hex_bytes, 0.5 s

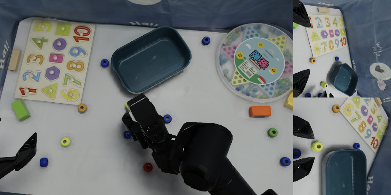R -35 807 172, -31 76 57, 87 -1 50, 42. L -308 656 104, 29 59 76, 93 2 -37, 92. Camera 878, 0 97 25, 100 0 0

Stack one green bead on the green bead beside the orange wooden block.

65E7D96F57DA73E84C925800800800800800800000
